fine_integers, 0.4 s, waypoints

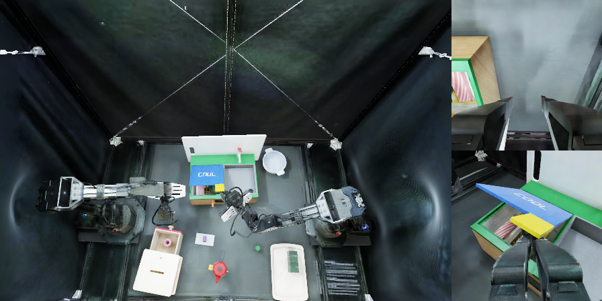R 95 16 188, 72 61 -33, 65 -76 4, 0. L 113 236 150, 25 1 -97, -4 100 0, 32. Camera -219 17 1239, 44 -1 -90, 1 -100 2
9548,1608,18768,-21403,-8348,-15461,0,11264,23641,15041,-592,28834,40,3238

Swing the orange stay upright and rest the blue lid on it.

14157,1957,24528,-21450,-8166,-15189,0,11287,23663,15087,-582,28832,35,3138
